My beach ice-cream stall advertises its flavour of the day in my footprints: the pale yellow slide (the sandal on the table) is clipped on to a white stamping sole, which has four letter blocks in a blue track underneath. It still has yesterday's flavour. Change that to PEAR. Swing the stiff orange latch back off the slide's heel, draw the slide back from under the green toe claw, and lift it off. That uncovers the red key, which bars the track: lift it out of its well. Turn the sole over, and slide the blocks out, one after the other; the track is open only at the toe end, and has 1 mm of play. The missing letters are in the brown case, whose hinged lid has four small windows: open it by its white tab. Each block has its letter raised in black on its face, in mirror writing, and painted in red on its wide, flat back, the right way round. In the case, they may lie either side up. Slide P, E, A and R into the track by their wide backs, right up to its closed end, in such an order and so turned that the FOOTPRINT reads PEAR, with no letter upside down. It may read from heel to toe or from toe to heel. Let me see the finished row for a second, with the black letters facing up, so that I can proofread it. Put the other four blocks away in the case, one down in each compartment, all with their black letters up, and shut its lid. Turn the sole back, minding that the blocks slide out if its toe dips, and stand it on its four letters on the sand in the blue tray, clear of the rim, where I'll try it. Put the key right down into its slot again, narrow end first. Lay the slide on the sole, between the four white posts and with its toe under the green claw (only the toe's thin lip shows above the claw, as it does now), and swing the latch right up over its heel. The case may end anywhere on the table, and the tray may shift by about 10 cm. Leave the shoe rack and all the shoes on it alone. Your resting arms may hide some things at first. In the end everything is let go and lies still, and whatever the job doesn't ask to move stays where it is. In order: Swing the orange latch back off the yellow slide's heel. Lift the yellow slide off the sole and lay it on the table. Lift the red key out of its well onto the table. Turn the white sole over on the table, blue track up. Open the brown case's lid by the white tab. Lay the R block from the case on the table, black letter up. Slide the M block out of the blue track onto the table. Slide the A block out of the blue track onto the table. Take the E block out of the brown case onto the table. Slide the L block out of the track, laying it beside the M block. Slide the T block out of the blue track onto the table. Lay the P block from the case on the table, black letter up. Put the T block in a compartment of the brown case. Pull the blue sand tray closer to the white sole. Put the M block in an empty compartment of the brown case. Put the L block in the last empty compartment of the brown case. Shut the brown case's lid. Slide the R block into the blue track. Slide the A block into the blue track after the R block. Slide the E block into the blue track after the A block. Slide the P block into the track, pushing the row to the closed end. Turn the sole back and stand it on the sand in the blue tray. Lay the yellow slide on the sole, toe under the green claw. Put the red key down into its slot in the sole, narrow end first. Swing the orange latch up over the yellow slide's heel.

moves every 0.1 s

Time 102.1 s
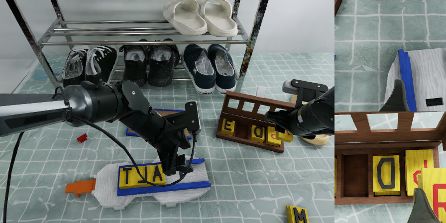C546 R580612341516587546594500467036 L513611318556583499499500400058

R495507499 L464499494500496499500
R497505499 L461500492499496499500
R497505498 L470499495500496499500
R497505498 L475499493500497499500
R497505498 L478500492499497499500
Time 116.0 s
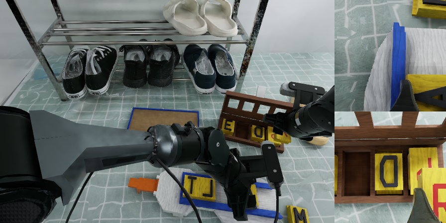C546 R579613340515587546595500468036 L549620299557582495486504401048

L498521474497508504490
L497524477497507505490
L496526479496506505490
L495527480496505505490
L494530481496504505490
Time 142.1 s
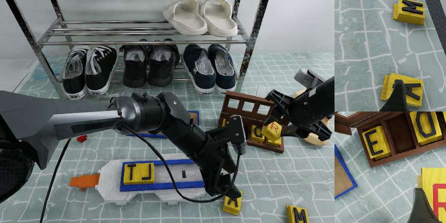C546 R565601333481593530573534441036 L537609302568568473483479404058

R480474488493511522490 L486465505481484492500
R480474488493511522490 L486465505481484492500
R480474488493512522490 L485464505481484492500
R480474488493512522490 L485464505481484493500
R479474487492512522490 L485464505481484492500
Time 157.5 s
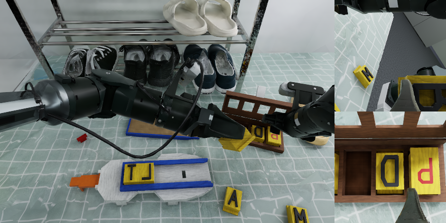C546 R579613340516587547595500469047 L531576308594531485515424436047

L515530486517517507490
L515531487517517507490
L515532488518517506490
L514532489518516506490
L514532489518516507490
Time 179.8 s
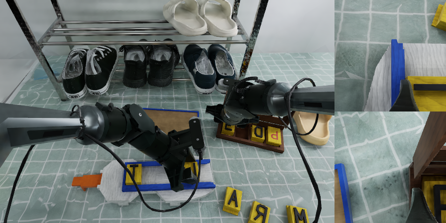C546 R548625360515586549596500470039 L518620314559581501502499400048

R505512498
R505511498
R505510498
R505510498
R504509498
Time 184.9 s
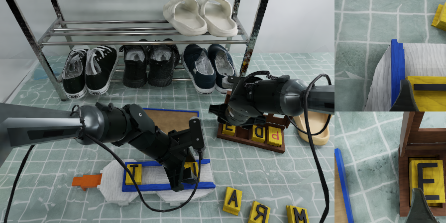C546 R549619354517587546595499468038 L518620314559581501502499400048

R497497502
R498499502
hold
hold
hold
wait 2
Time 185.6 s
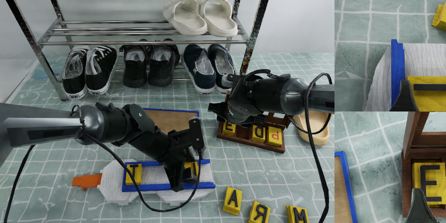C546 R548618354516587547595500468038 L518620314559581501502499400048

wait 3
R503507507
R504512513501499500500
R505516516
R507516514
R508515510
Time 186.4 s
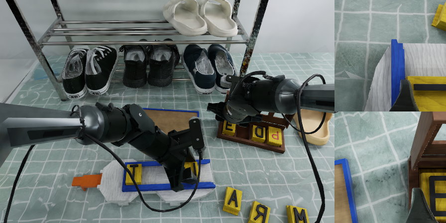C546 R548621358514587548595502470038 L518620314559581501502499400048

R507514506
R506512504
R506512502
R506513500
R506513500
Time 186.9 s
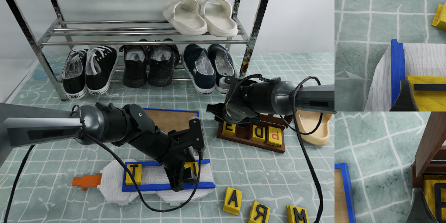C546 R548624360513586549596502471038 L518620314559581501502499400048

R507514499
R507515499
R507513498
R507511498
R507509498
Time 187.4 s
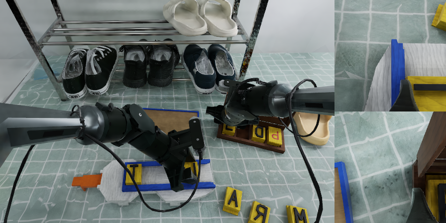C546 R548626360513586549596502471038 L518620314559581501502499400048

R507508498
R507508498
R507508498
R506506498
R504503499
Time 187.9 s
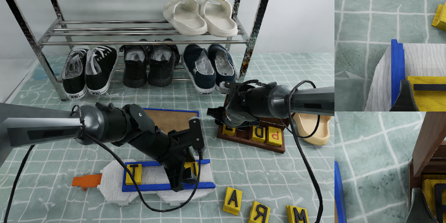C546 R549627360514586548596501470038 L518620314559581501502499400048

R503502499
R502502499
R502502499
R502502499
R502502499
R501502499
R501502499
R501502499
R501501499
R501501499
R501501499
hold
R501501499499500500461
R501501500499500500461
R497501499500499501476
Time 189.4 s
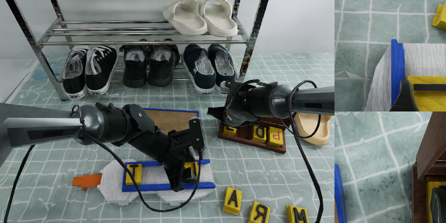C546 R549627361513586549595502470005 L518620314559581501502499400048

R500501498
R500501498
R500501498
R500501498
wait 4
R500501499499501499536
R500501499499501499536
R500500500500500500525
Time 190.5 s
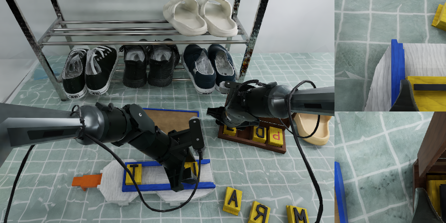C546 R549627360513586549596502471035 L518620314559581501502499400048

R502501500500501500506
R502501500
R502501500
R502500500
R502501500
R502501500
R501488499
R499476496
R497470488
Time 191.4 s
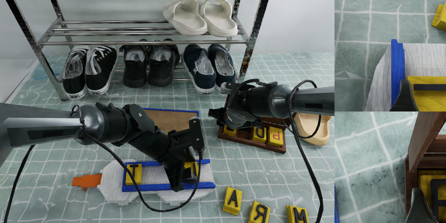C546 R551627358517588545595498468038 L518620314559581501502499400048

R490463483502499502500
R486466491504497503500
R484473499505496504500
R486480505505496504500
R487481507505496503500
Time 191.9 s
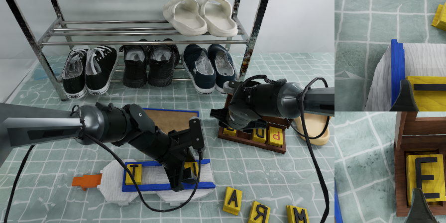C546 R551623352518588543594497466038 L518620314559581501502499400048

R488481507505496503500
R488481508506496504500
R489483508505497504500
R491488507504498503500
R493493505503498502500
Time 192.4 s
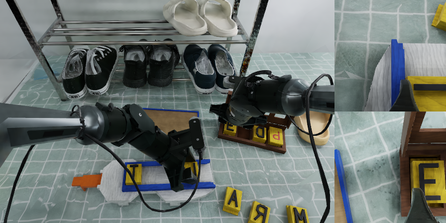C546 R549619354516587546595500468038 L518620314559581501502499400048

R496497502
R498499501
hold
hold
hold
hold
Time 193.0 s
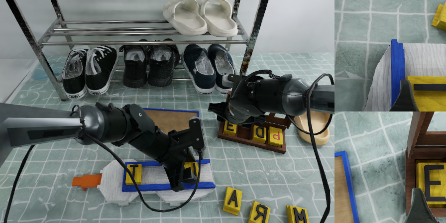C546 R548618354514587547595501469038 L518620314559581501502499400048

R505508506
R509513511499500499500
R511517513
R512518513
R509516510499501498500
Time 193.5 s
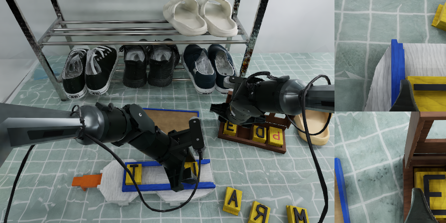C546 R550622357514587547595501469038 L518620314559581501502499400048

R506514507
R505512505
R504512504
R505514503
R505513501
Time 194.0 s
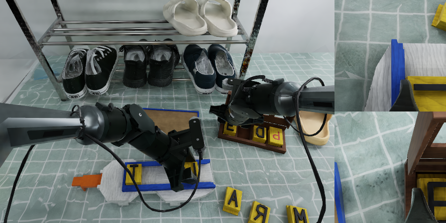C546 R550624359514586548595501470038 L518620314559581501502499400048

R505514500
R505515500
R505514499
R505511499
R506509499
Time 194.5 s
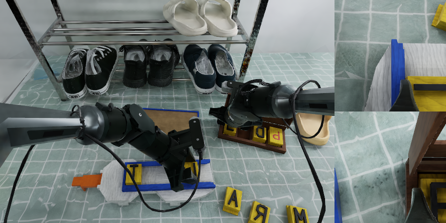C546 R550626359514586548595501470038 L518620314559581501502499400048

R505508499
R505508499
R505508499
R505506499
R504504500
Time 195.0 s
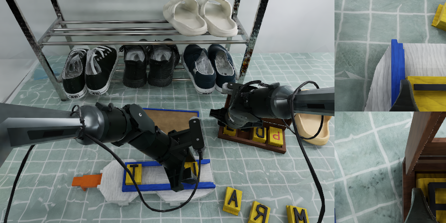C546 R551628359515587547595500469038 L518620314559581501502499400048

R502502500
hold
hold
hold
R501500500499500500461
R501500500499500500461
